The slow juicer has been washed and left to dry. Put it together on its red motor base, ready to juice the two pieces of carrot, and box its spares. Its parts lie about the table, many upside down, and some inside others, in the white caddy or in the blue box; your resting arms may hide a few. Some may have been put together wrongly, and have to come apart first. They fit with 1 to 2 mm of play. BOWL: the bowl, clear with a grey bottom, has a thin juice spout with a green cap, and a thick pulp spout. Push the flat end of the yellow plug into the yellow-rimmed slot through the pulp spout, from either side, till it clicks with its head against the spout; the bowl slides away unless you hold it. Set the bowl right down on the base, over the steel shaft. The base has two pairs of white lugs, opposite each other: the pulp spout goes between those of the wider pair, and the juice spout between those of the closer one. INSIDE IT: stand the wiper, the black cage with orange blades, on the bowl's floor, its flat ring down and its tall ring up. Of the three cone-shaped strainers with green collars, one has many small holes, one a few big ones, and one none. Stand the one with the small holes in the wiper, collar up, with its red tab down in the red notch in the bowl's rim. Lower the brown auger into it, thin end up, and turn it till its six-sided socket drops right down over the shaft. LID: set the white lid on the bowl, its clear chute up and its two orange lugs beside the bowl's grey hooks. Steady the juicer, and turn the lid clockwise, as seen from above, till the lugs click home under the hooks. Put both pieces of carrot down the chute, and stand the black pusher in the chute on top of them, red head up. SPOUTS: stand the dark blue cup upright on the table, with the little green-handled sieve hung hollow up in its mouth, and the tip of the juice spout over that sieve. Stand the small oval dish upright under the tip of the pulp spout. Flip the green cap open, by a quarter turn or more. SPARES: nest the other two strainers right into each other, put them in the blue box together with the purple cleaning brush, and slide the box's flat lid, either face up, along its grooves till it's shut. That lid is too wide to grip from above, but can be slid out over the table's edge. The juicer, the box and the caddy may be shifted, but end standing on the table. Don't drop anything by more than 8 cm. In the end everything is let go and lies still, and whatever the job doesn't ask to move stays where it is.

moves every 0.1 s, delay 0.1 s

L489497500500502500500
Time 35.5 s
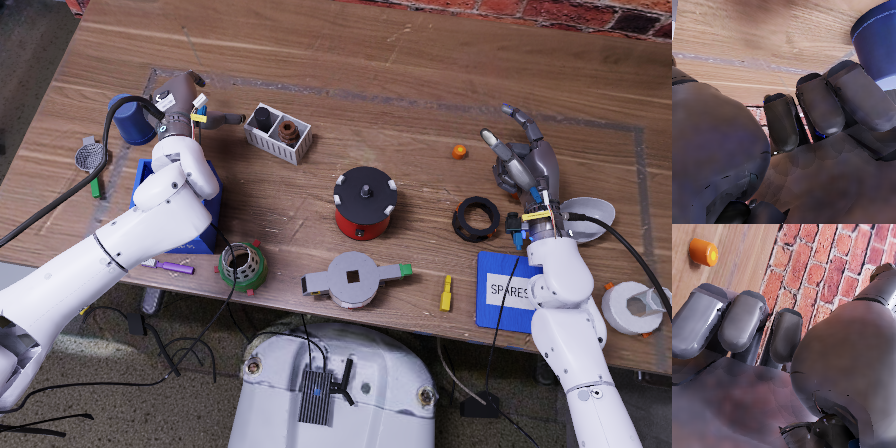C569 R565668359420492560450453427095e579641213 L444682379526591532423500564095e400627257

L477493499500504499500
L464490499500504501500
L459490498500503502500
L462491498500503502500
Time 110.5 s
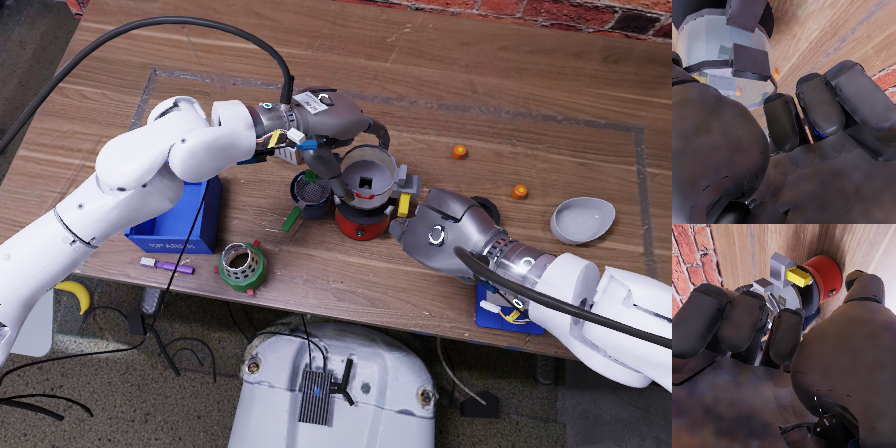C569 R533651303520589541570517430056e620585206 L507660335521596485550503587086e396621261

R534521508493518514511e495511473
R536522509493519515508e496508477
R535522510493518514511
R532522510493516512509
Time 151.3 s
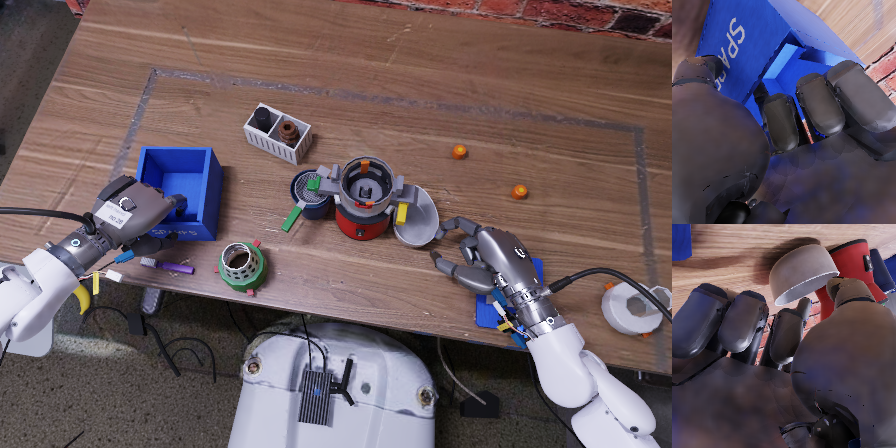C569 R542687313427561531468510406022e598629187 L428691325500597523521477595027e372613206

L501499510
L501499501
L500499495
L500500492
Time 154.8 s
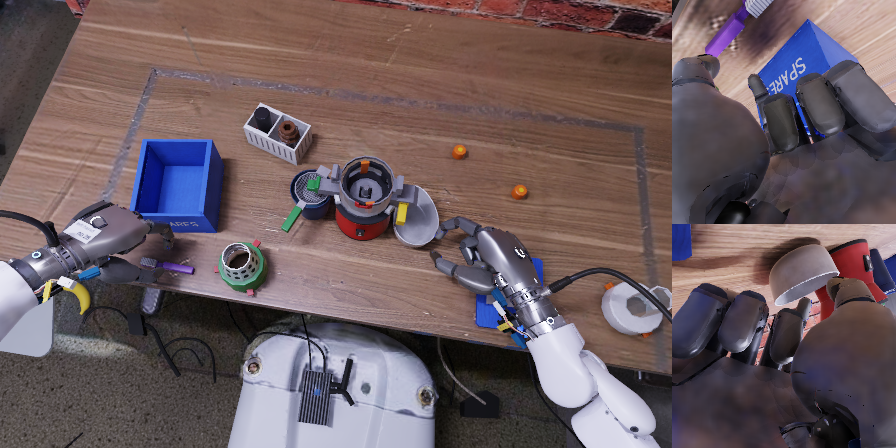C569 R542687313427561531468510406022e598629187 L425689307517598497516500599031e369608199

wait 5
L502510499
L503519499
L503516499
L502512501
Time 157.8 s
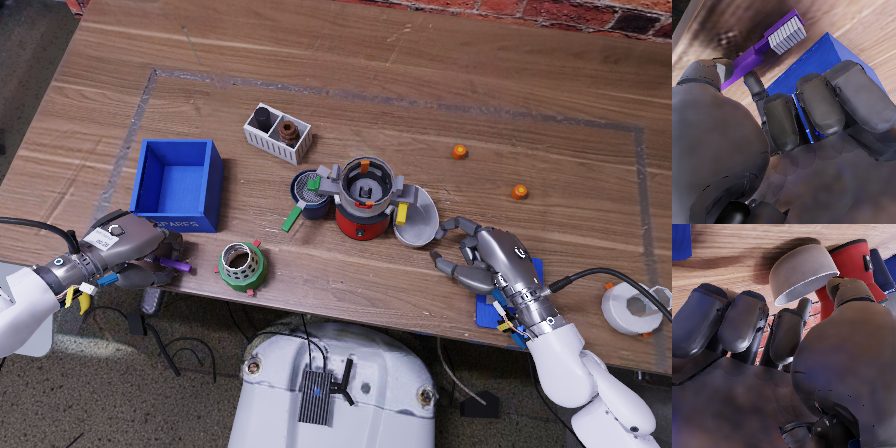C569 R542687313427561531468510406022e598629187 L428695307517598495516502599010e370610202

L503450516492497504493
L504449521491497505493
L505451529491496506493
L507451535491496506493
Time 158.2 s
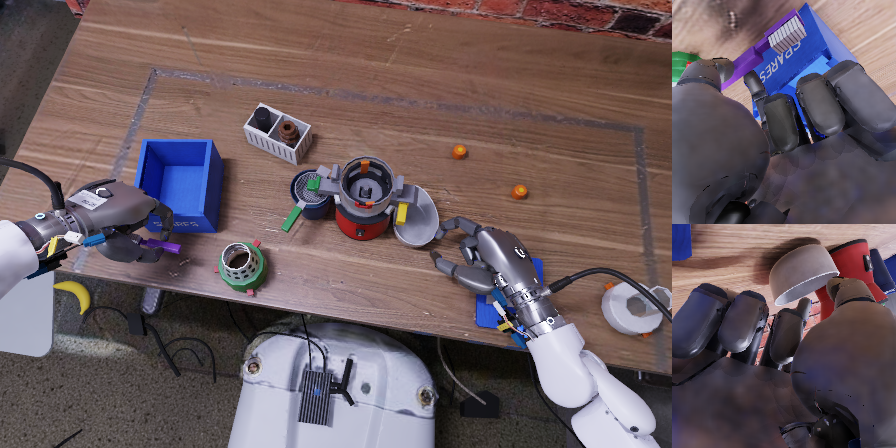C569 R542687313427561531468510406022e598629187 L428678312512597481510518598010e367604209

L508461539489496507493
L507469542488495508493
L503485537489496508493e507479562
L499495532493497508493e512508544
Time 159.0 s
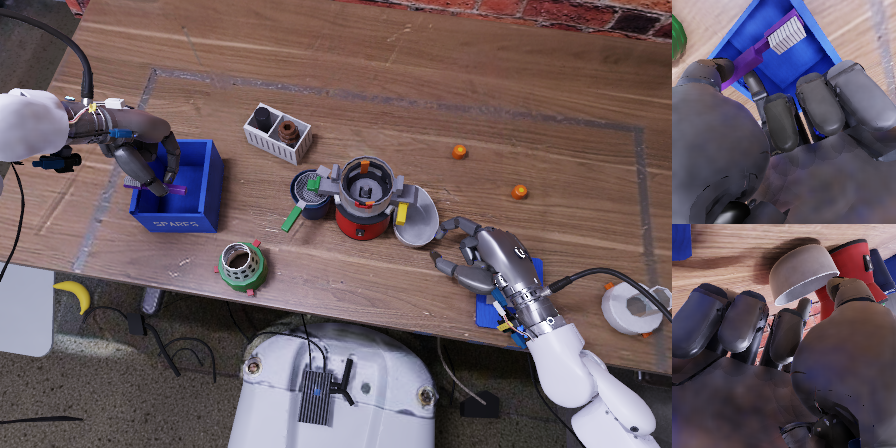C569 R542687313427561531468510406022e598629187 L431667331503589455495545589010e371599242

L502507504e510521505
L506506503498499499493
L504506503
L502506503498499501493
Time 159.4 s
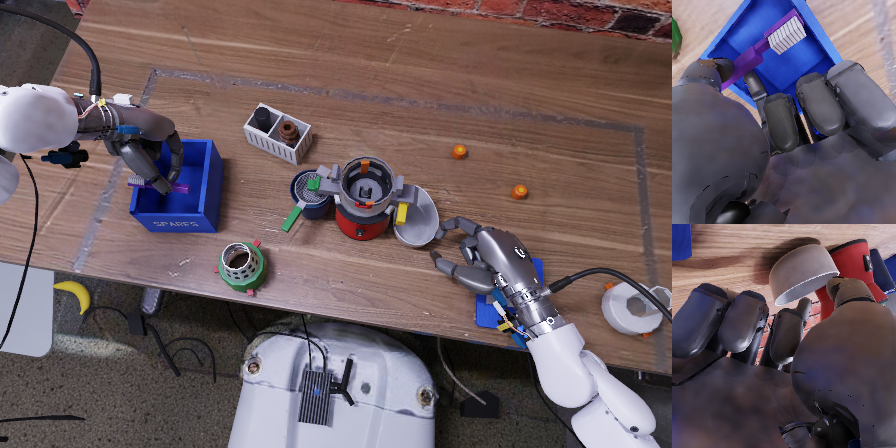C569 R542687313427561531468510406022e598629187 L432670333502588452494548588010e374604245

L501506503
L502503502
hold
hold
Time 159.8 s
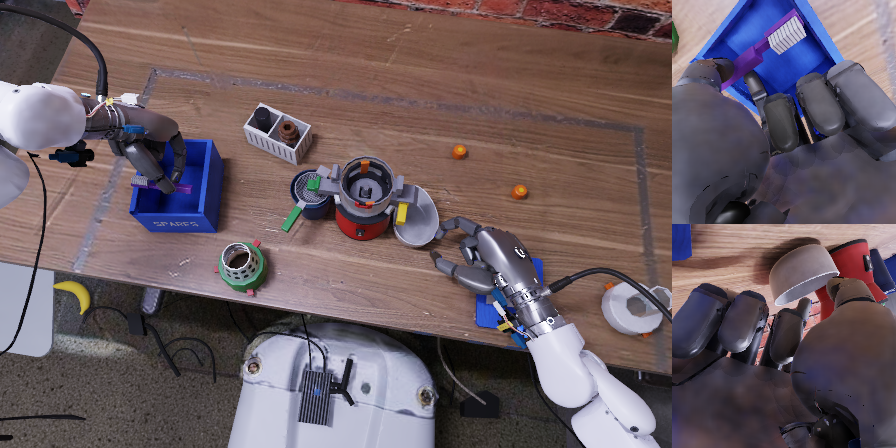C569 R542687313427561531468510406022e598629187 L432672334502587451492549587010e375606246

hold
L501502501499496503493
L501504501498493505493
L504506499497493506493
L504507500497492507493
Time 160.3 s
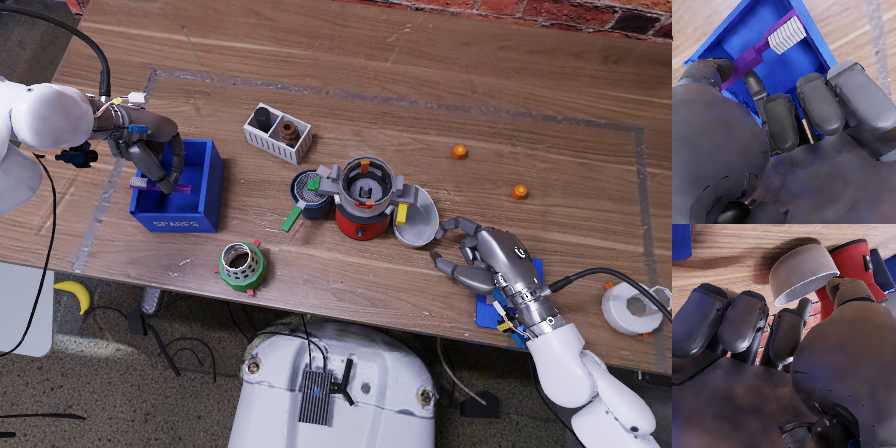C569 R542687313427561531468510406023e598629187 L431674334500586449482550584010e377607248

L505512500498493505493
L506516500498495504493
L504525499498498502493e504502506
L504528499e502501503
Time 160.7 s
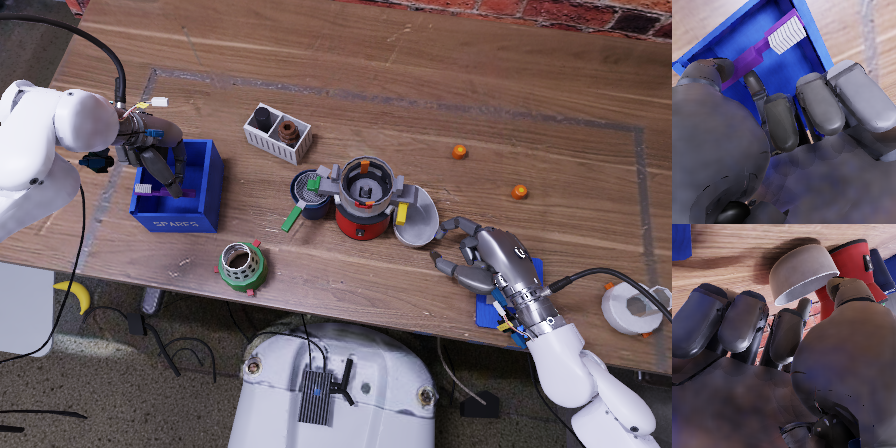C569 R542687313427561531468510406023e598629187 L432679334498585447473551582010e380610251

L497521499
L498517499
L500517499
L500518497
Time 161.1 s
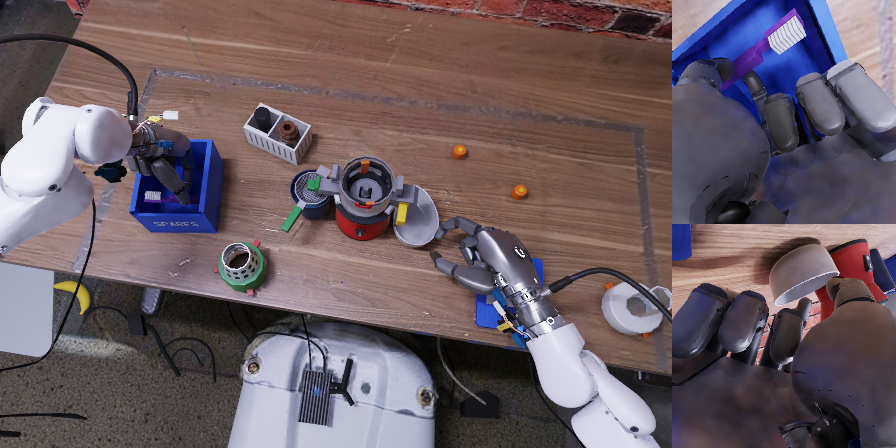C569 R542687313427561531468510406023e598629187 L432687334498585447472551582010e380611252

L500515498
L500512498
L500507498
L500506498
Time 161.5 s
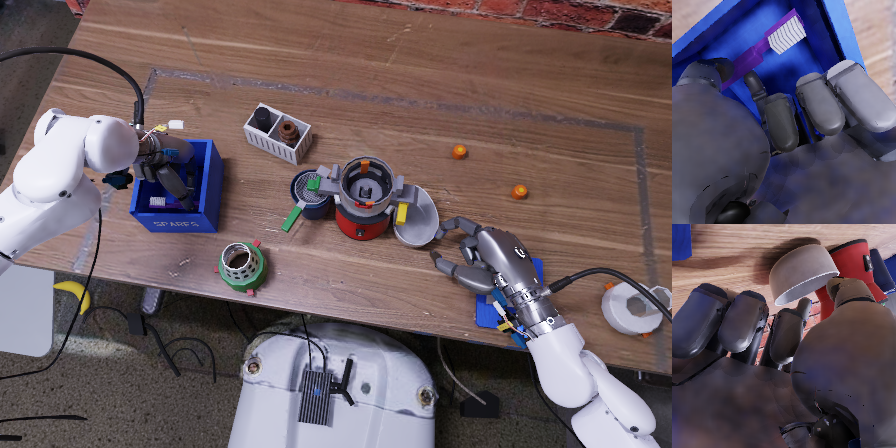C569 R542687313427561531468510406023e598629187 L433692334498584446472551581010e382613251

L500507499
L500509499
L500510498
L500507498
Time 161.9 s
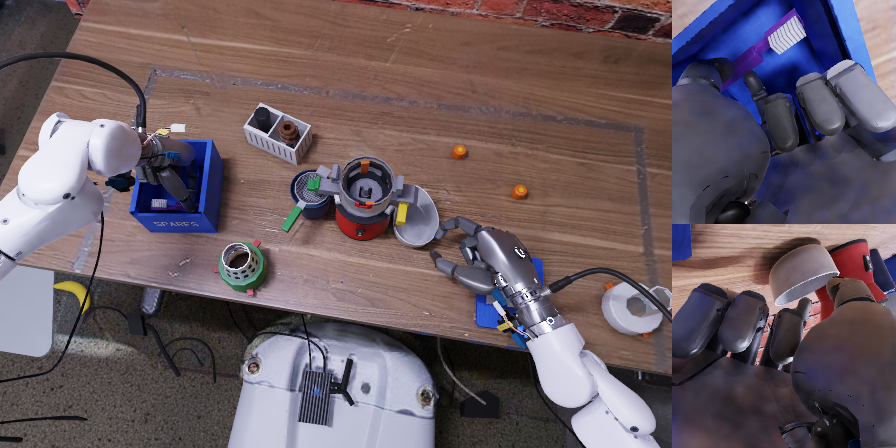C569 R542687313427561531468510406023e598629187 L433694334498584447472551581010e382614251

L500504498
hold
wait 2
L500501500500500500517
L500500500500500500517
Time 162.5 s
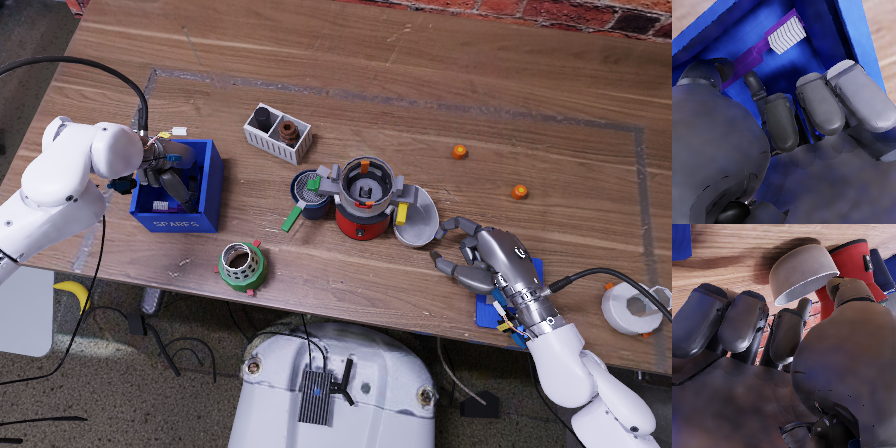C569 R542687313427561531468510406023e598629187 L433696334498584446472551581010e382614251

L500500500500500500510
hold
hold
hold
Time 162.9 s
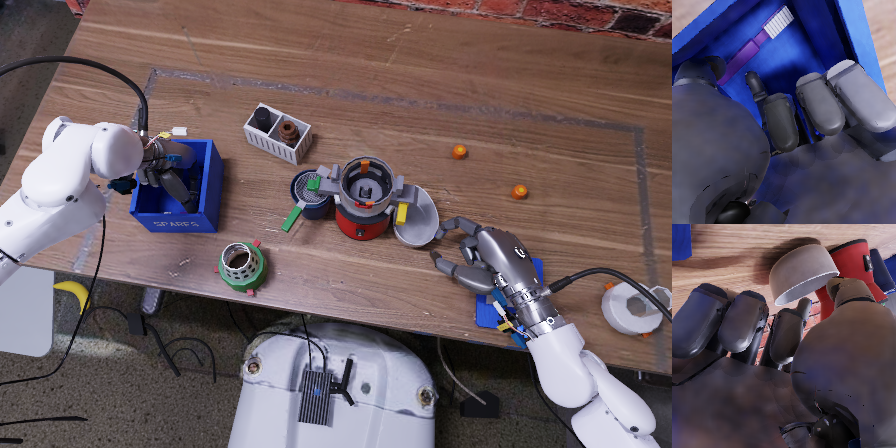C569 R542687313427561531468510406023e598629187 L433696334498584446472551581021e382614251

hold
L500489506
L500478512
L500470519
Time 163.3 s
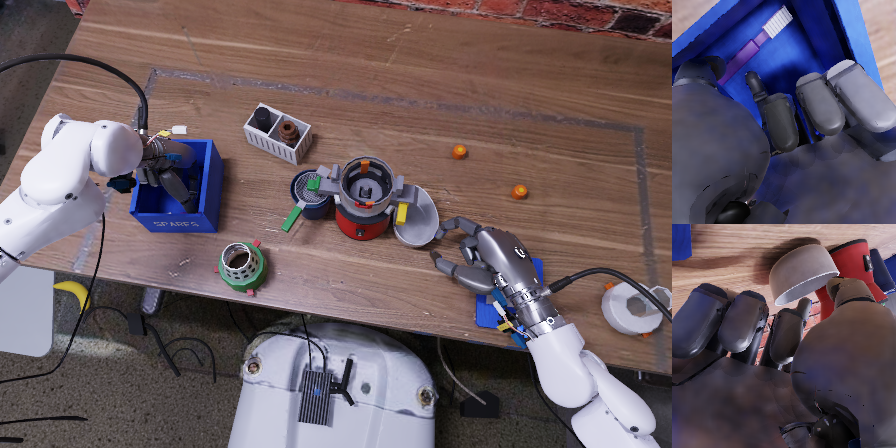C569 R542687313427561531468510406023e598629187 L433694334498584445472552581021e382614252

L499469521
L499480514
L501491507
L501498501
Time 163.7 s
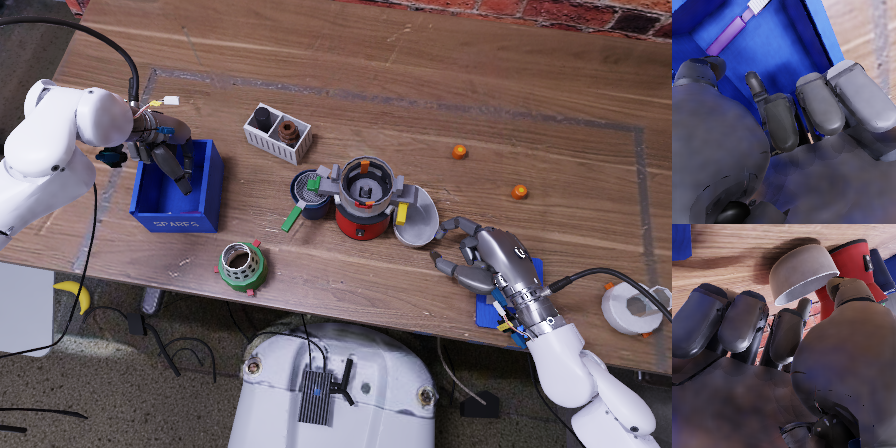C569 R542687313427561531468510406023e598629187 L432685340498584446472551581021e383611255

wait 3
L502488498503502500500
L504478495505504500500
L506465491507505501500
L508457486508505501500
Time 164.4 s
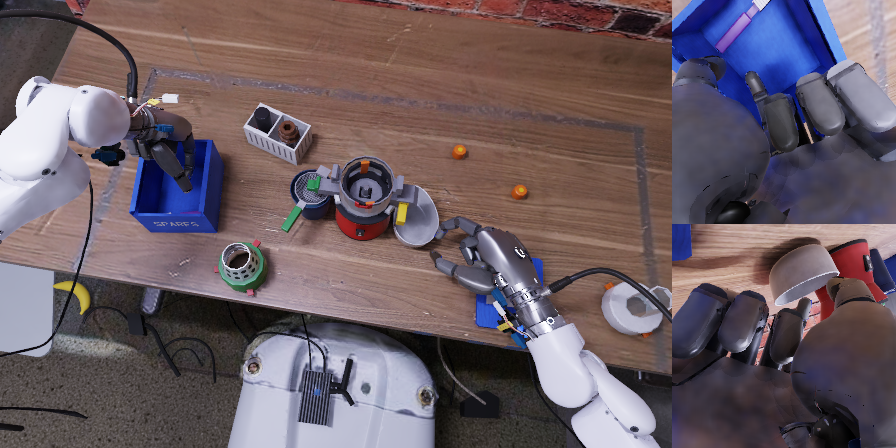C569 R542687313427561531468510406023e598629187 L434679338497587450476548584021e380609254

L512453481509506501510
L513454479509506502510
L517458474509508502517
L520462471510508502514
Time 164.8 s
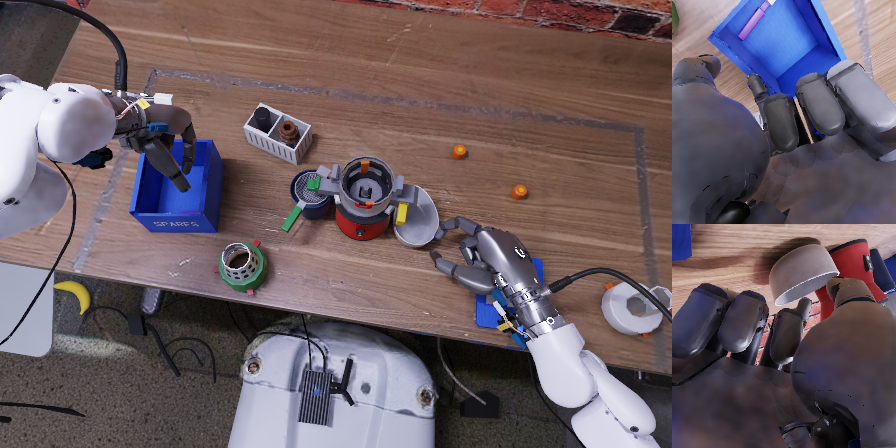C569 R542687313427561531468510406023e598629187 L440661331492592462482537591033e374601248

L520475470510508502521
L520487469510508502517
L517494471508507501508
L517507472508508501516e497511480
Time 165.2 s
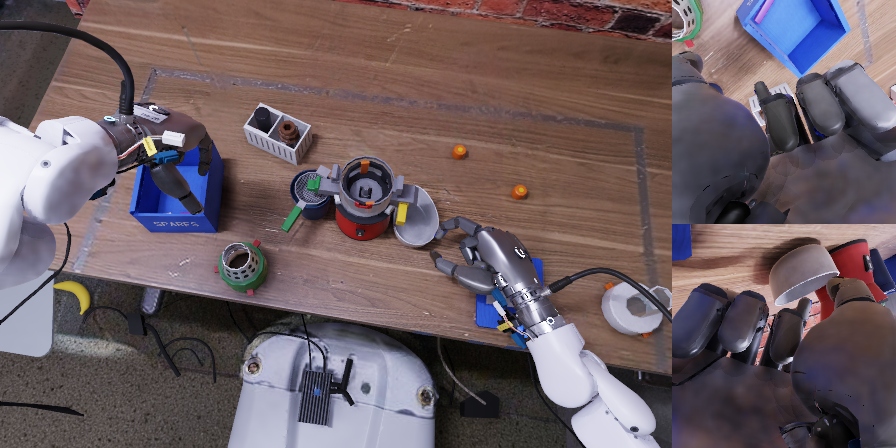C569 R542687313427561531468510406023e598629187 L449650321487597477492522597057e370595242

L516519473509508502515e499522477
L518527467505507500507
L514531472503505500500
L508531481503504501500e502519482
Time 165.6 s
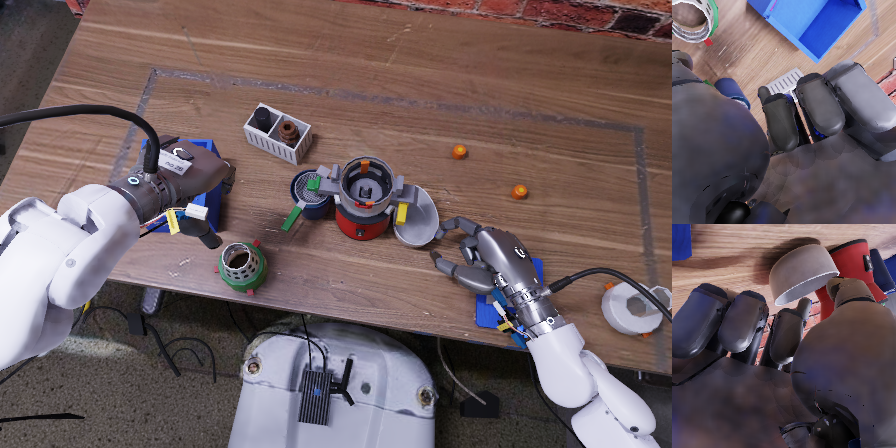C569 R542687313427561531468510406023e598629187 L455655312484598492502508600072e369599235

L506529484502504501500e503521481
L506524486501503500500
L503517490
L501514493500501500500
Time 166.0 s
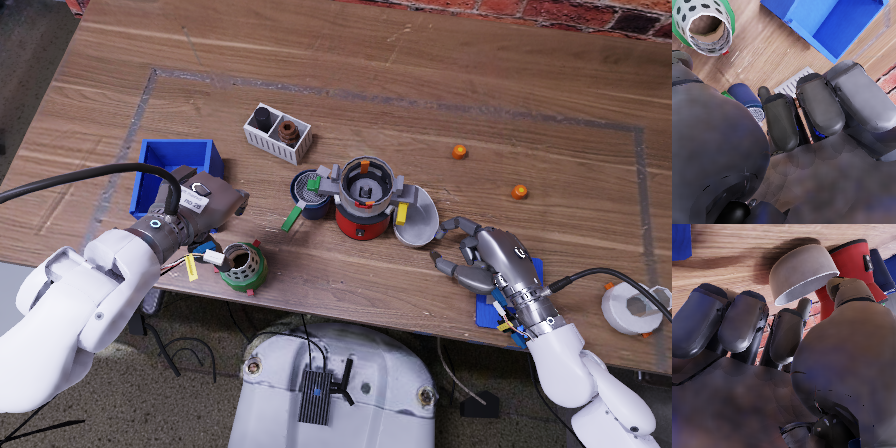C569 R542687313427561531468510406023e598629187 L458664308483598497506504600072e369605229

L500512497501501500500e502512486
L499512496501501500500e503513485
L500511497
L500510497501501500500
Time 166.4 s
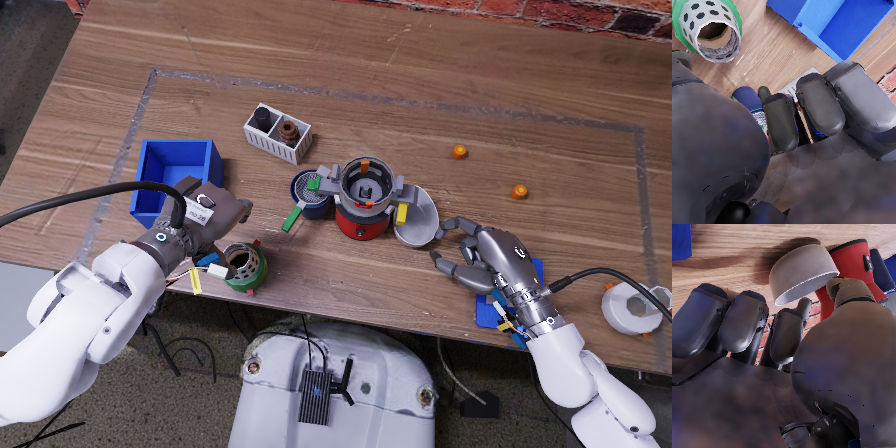C569 R542687313427561531468510406023e598629187 L458668307483599500508502600072e370608226

L500509498
L499510497500501501500
L499507498e502507491
L500503498e502506492
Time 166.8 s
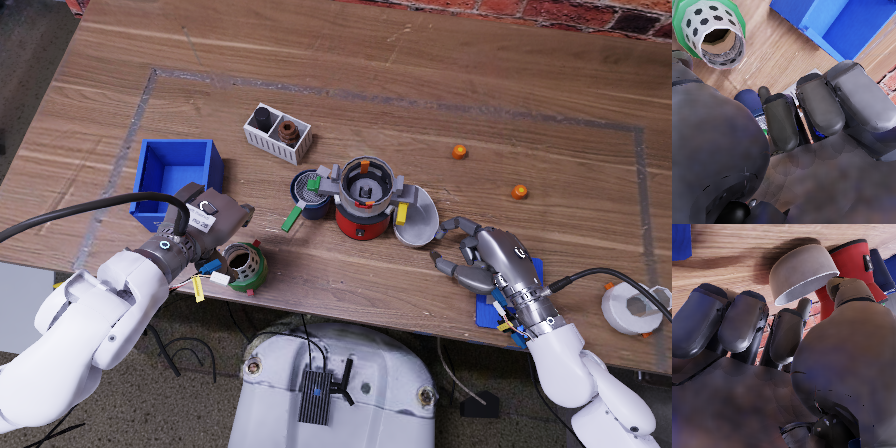C569 R542687313427561531468510406023e598629187 L458671306482598501509501600072e370609224

hold
hold
hold
L497509501501498500500
L496517501501496500500
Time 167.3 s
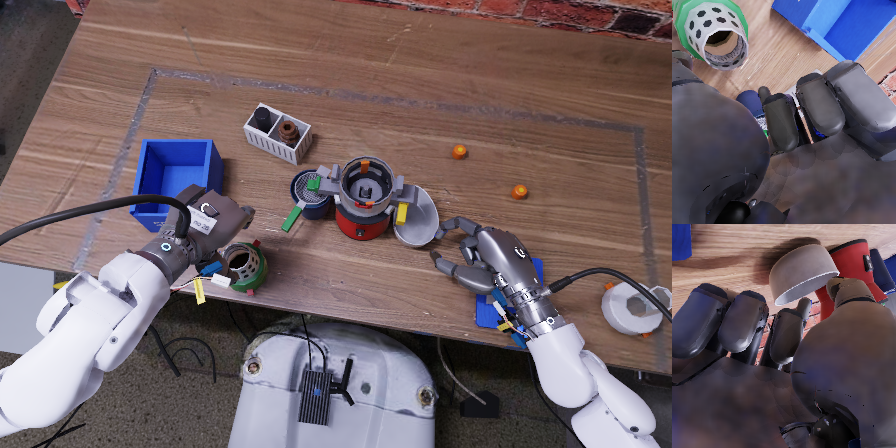C569 R542687313427561531468510406023e598629187 L458672306483598502509500600072e371611222

L497516497499497499500
L499514497
L497512500
L497514499
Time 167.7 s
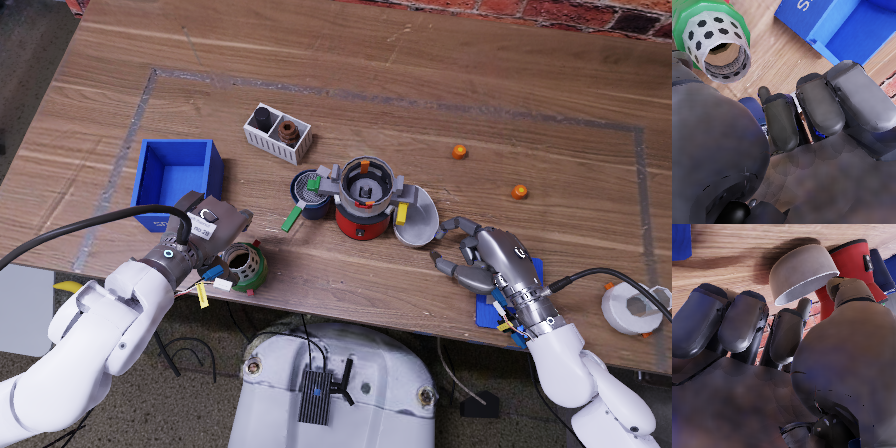C569 R542687313427561531468510406023e598629187 L457677306483599502506499600072e372613220

L498512499
L499510499
L499506499
L499505499
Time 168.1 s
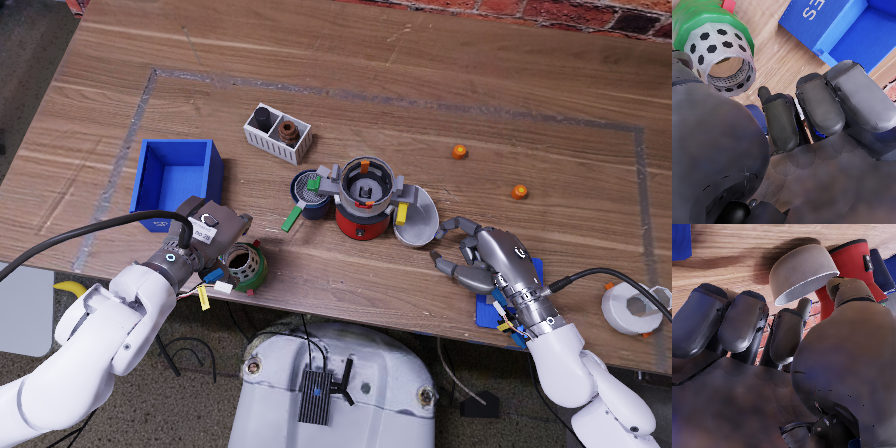C569 R542687313427561531468510406023e598629187 L456681306483599501506500600072e372614219

L499507499
L499509499
L499507499
L500503499500500501460
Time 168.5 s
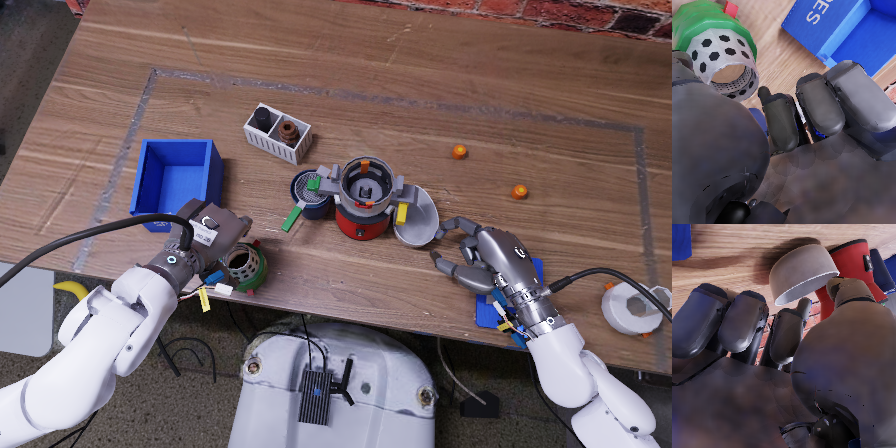C569 R542687313427561531468510406023e598629187 L456683306483599501506500600072e372615219

L500501499500500500460
L501500500499500500460
L499500500500500500460
L500500500500500500460
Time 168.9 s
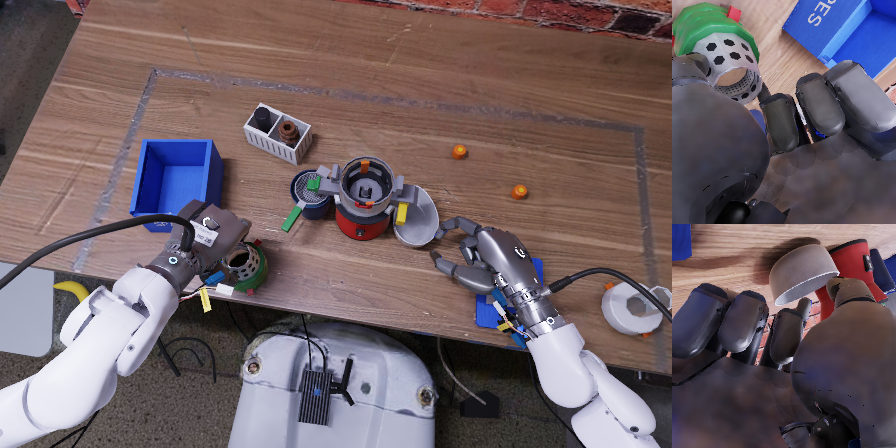C569 R542687313427561531468510406023e598629187 L456684306483599501506500600049e372615219

L499501500500500500460
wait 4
R502493498499498495500 L500487500
R504485497498497491500 L500474500
R500466494498495487500 L501461502
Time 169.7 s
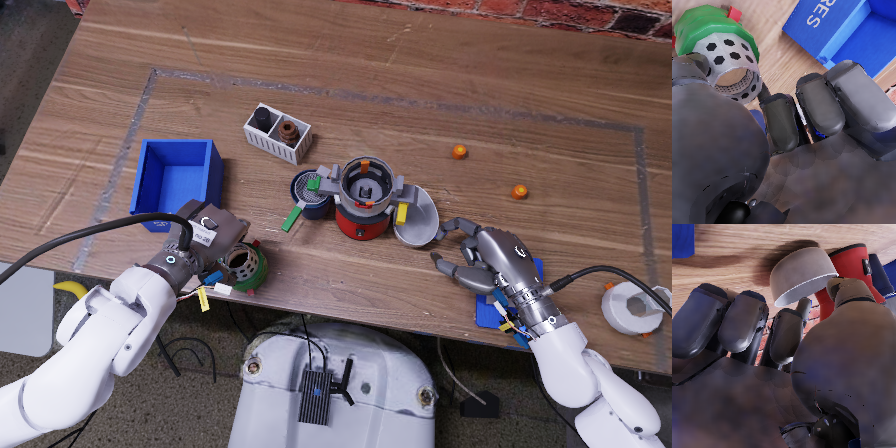C569 R543686313429565529470509405023e600626187 L455681305483599500506501600049e372614220

R494455491497493484500 L501457502
R477452490498492482515 L507454505501503500490
R465456490498492482515 L512454507501505500490
R459467490498493487517 L514460520503508500490
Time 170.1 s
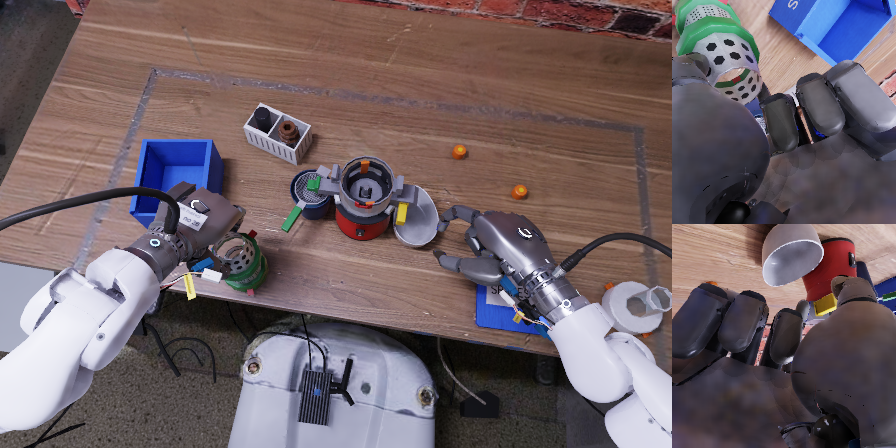C569 R539671309445581519481510402033e609614186 L457666305483598498508503600049e370608224

R462475495499494490512 L515469528503510500490e506505519
R463482496499495491506 L513474533503509500490e508508521
R474487498500497494500e494514513 L510480525503505499490
R472490498499497495510e491518515 L498486527503506499490
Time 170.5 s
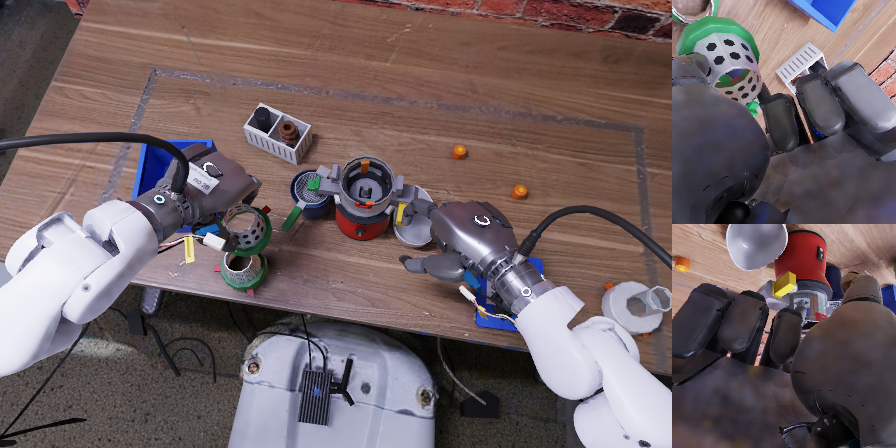C569 R525663307457589513490510401047e609615192 L462656313483598502520502598049e371608231

R467494499498497494510 L490492529501508499490
R458490498499496494505 L480492537502507501490
R470493498500497496500 L486493526501504501490e502501505
R469496498500497497508 L482496523501504500490e502503502
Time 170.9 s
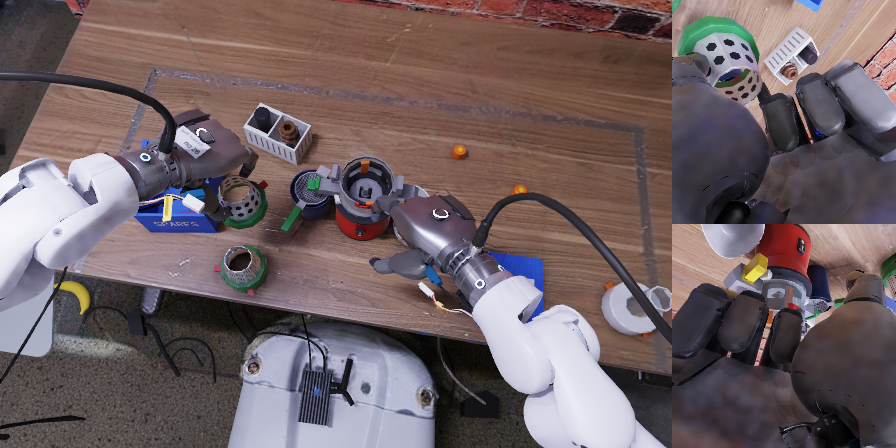C569 R514661306466593510494508401055e604623200 L459654323483599504530501595049e370605234

R467500499499497494508 L479499524501506499490
R457499497498496495505 L471501529501505500490
R469498498499497497500 L479500519
R470502498499497497508 L478500518501502500490e502503502
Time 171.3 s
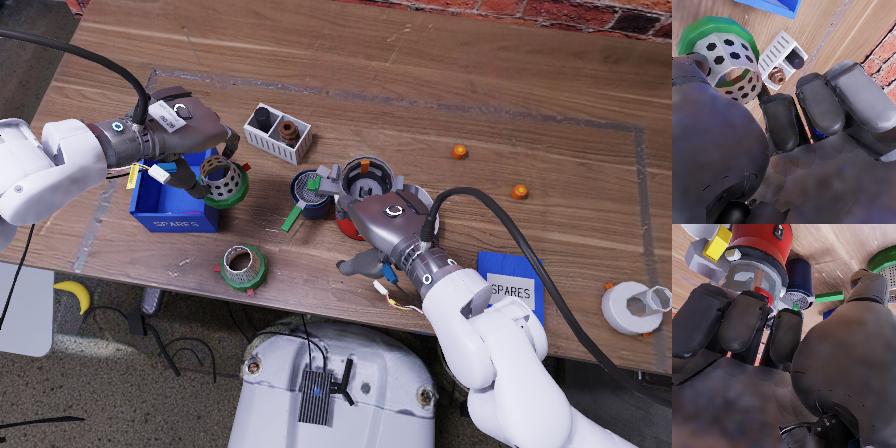C569 R502661306473596508498508400063e596631210 L450654332484599506537501593049e370604235

R468505500498498494508 L475503518501504500490e502504503
R460505498498497494500 L469505523501504499490
R471503499499497497500 L479502517
R472506498499497497500 L478504514500502500490
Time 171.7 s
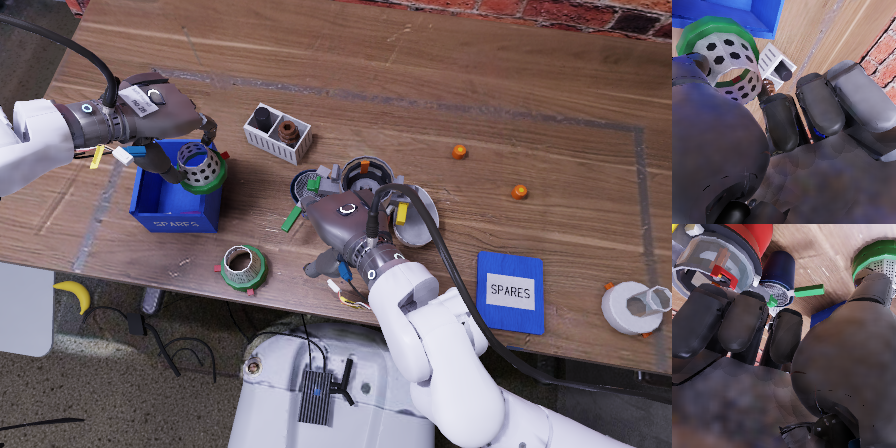C569 R490662305480598505501506400069e585636220 L441656339485599507542500591049e371604236

R469508501499498494500 L476507514500505500490e504503509
R461509499498497494500 L469510518500504501490e505504511
R473506499499498497500 L481504514
R475509499499498496500 L487505509501502499490
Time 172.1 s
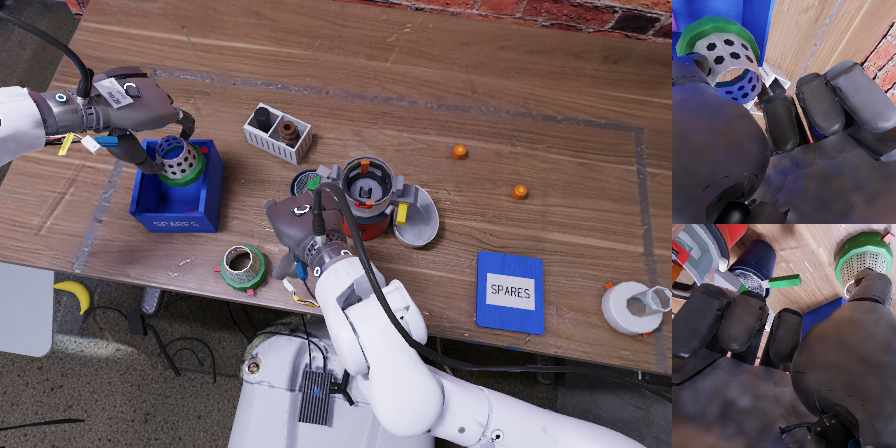C569 R478665305486599503505504400069e574639228 L431660344484599507547501588049e372604239

R474512501499498495500 L490508506501503499490
R472511500499497495500 L489510505500502500490
R478509500499498496500 L493507505500502500490
R485505500499499497500 L496504504e505507506
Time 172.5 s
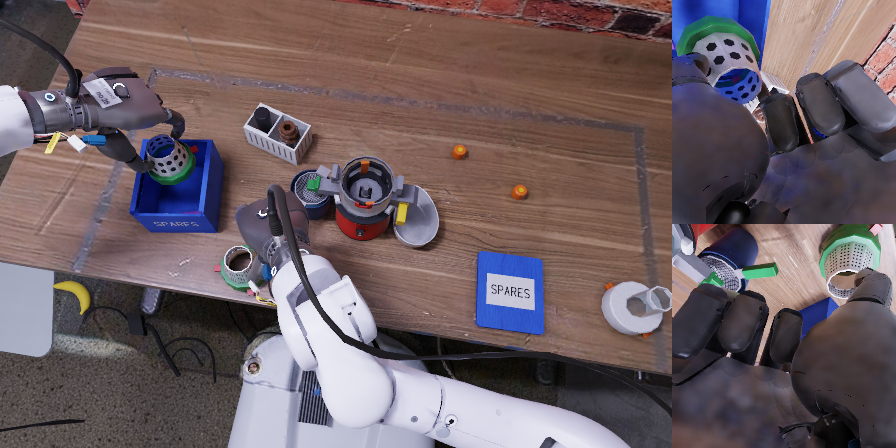C569 R468669305492600502507502400069e564640233 L426663346485598509550500587049e372604241

R489506500499499497500e492495512 L499501503e504507503
R491507501500499497500e494494512 L502498502
R492507501500498497500 L502497502
R493506501 L501498501
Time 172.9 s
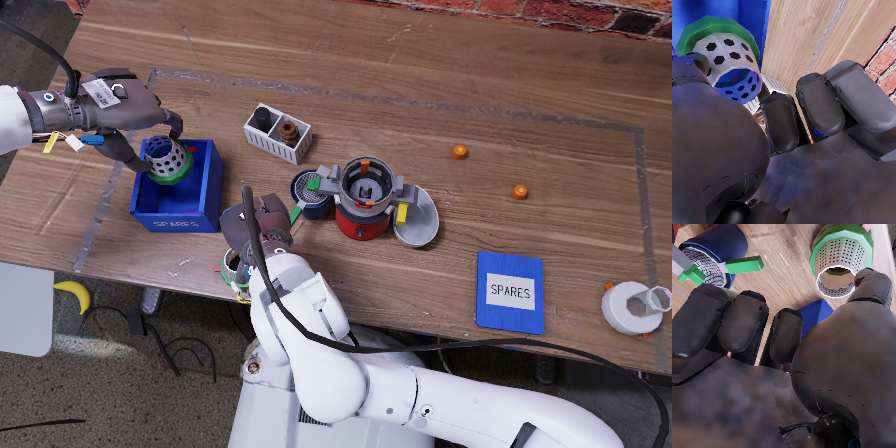C569 R464672305496600500509501400069e560638236 L425664346485599508550500587049e373605242

R494505501500499498500 L501498501
R494505500
R494504501500499498500
R495504501
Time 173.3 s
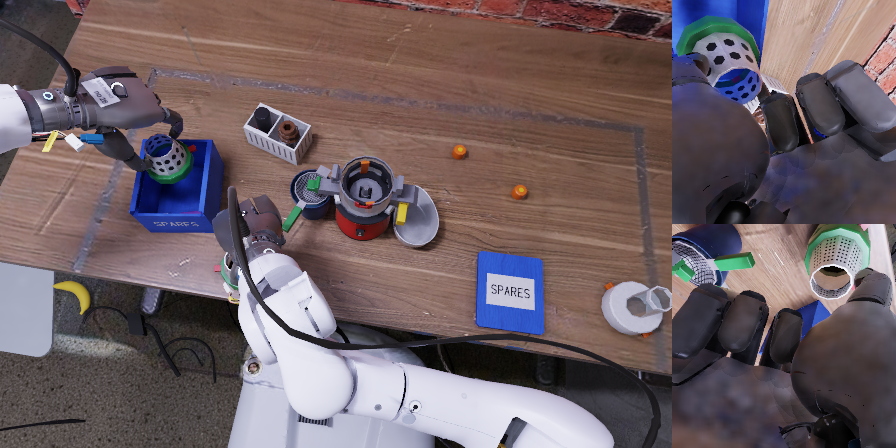C569 R462674305499600500510500401070e558638238 L425664347485599509550500586049e373606242

R497502501
Re500496506
Re501496506
hold
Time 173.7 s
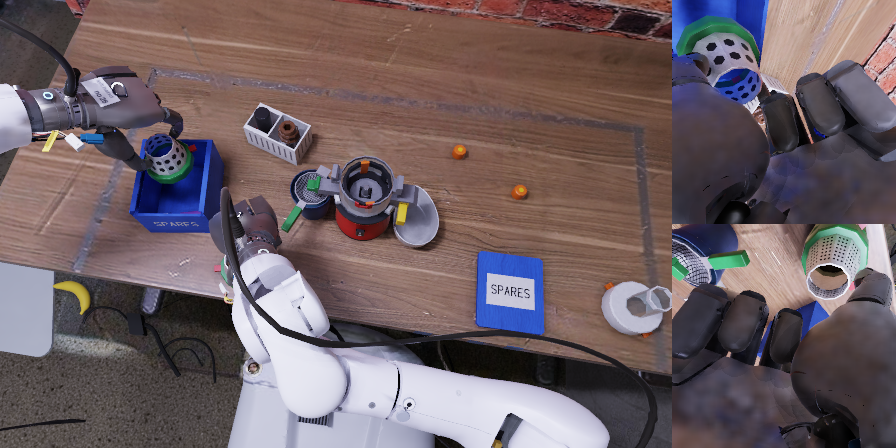C569 R461675305499600500511500401070e557638239 L425664347485599509550500586049e373606242

hold
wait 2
L500511499
L499522499501499500490
L500532497
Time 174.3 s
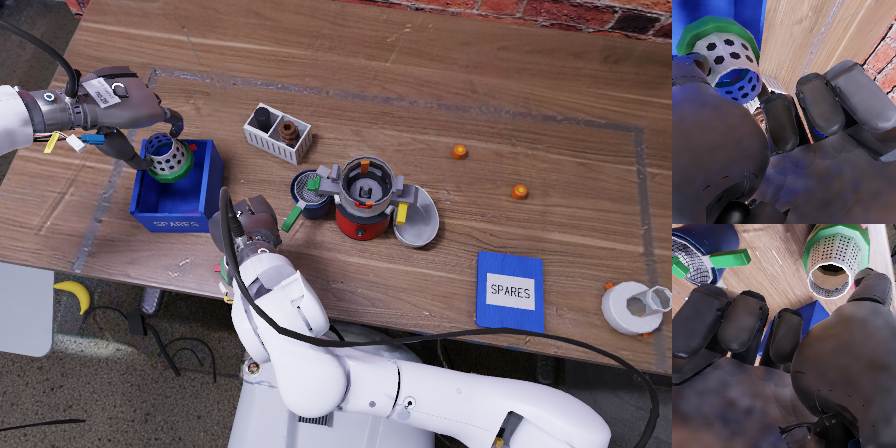C569 R461675306500600500511500401070e557637239 L425666347485598510550499586049e374606242

L500535496
L501534497
L501530498
L501521498
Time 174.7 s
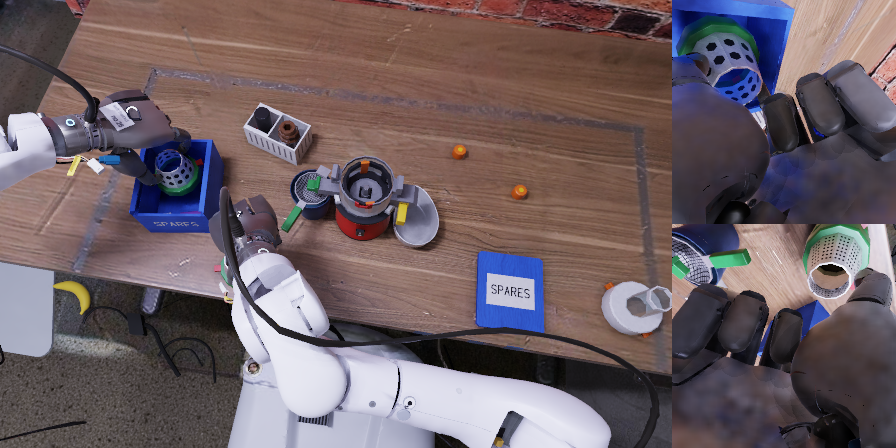C569 R461675306500600500511500401070e557637239 L425678347485598510550499587049e376611241

L501515499
L500514500
L500514500
L501512500
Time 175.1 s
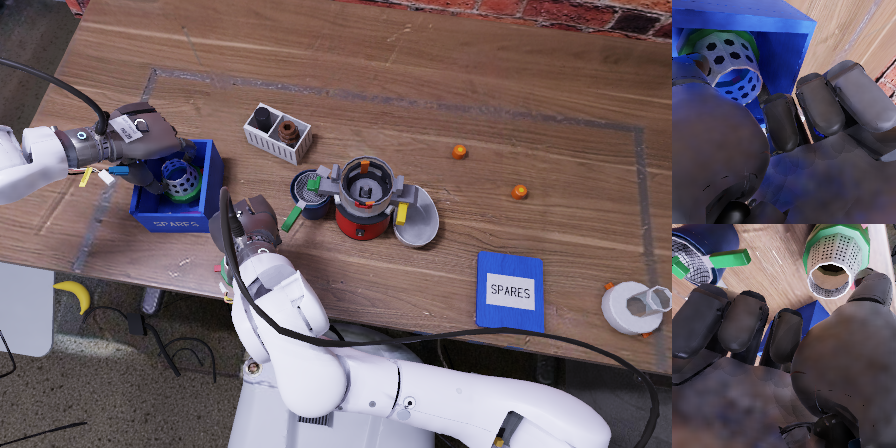C569 R461675306500600500511500401070e557637239 L425685346485598510550499587049e377613241

L501509500
L501508500
L500508501
L500508500
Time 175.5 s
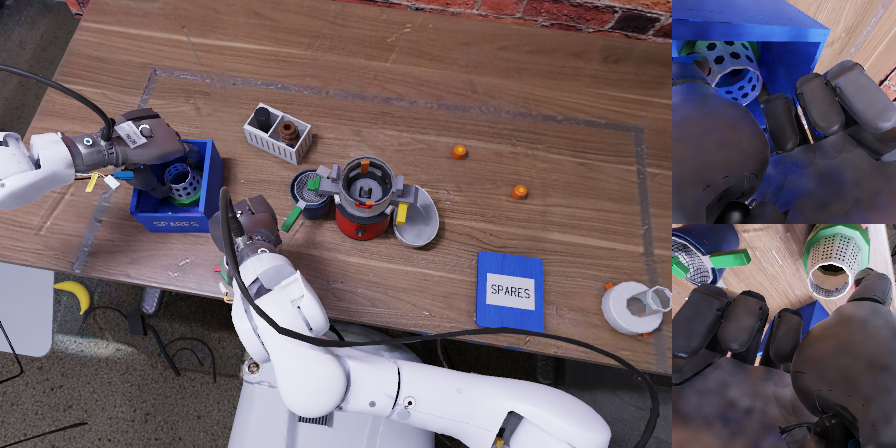C569 R461675306500600500511500401070e557637239 L425689346485598510550499587049e378615242

L500507500
L500504500
hold
hold
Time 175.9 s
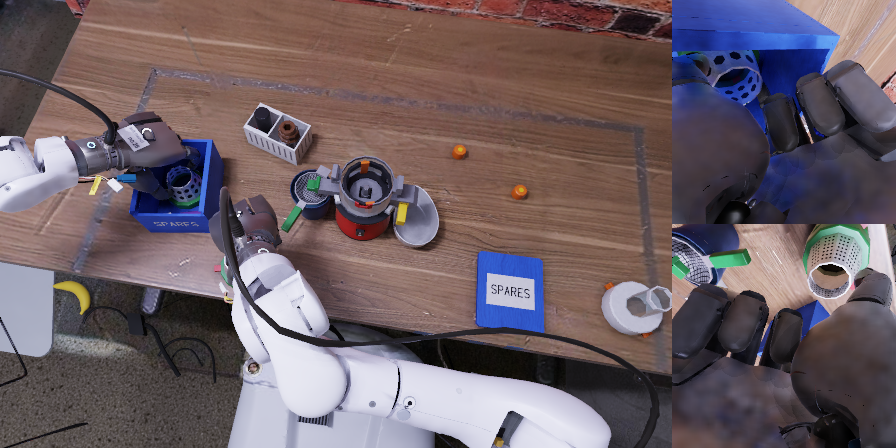C569 R461675306500600500511500401070e557637239 L425691346485598509550499587049e378615242

hold
L500500500500499500519
L500500500500499500519
L501500499500500499515
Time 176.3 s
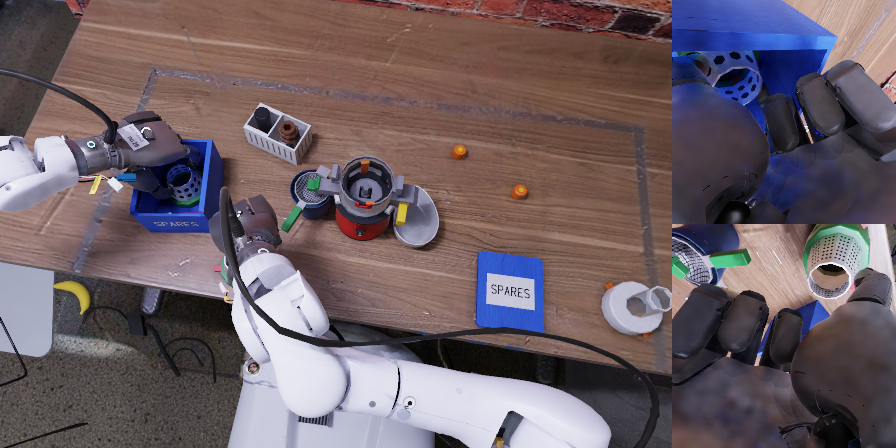C569 R461675306500600500511500401070e557637239 L425690347485598510549499587054e378615242

hold
hold
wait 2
L502488499
L504476498
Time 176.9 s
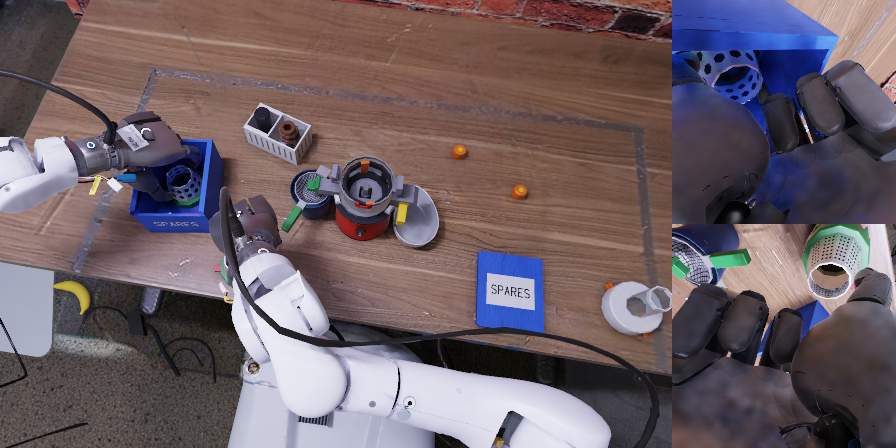C569 R461675306500600500511500401070e557637239 L425690346486599509549499587061e378615241

L503468499
L502468499
L500482499
L499494500
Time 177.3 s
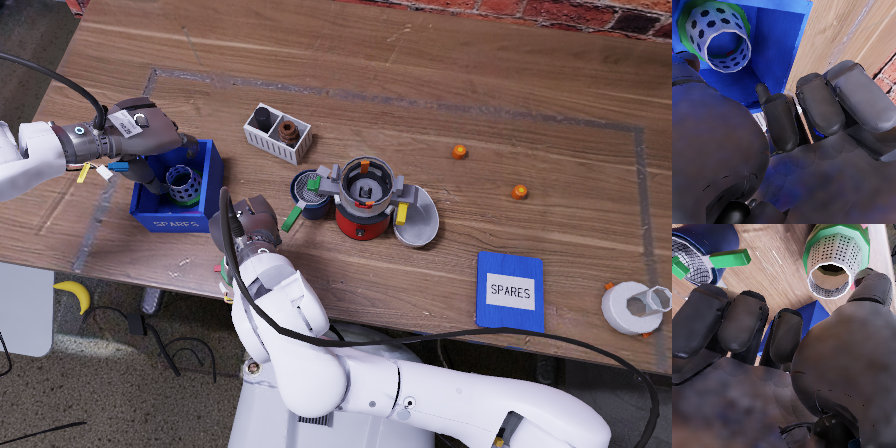C569 R461675306500600500511500401070e557637239 L427679345487599509549498587061e376612240

L498501499
hold
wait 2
R500509500
R500517500500501500500
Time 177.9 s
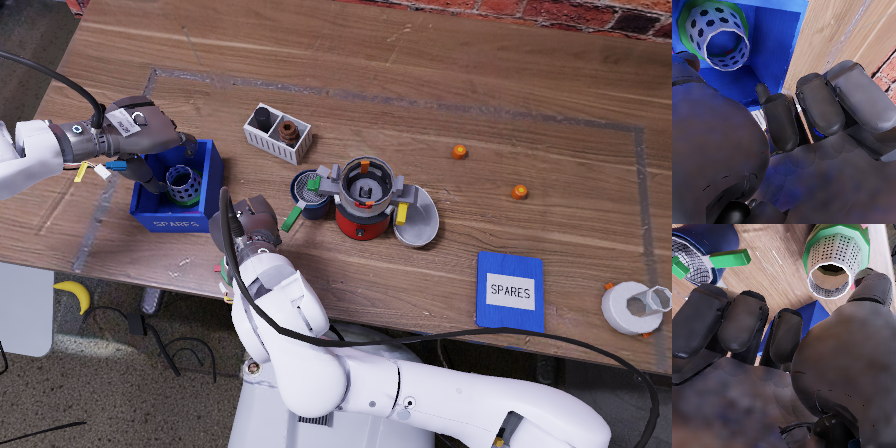C569 R460675306499600501511501401070e557637239 L427678345486599510549499587061e375612240

R501518498
R500515497
R499513498
R500513498
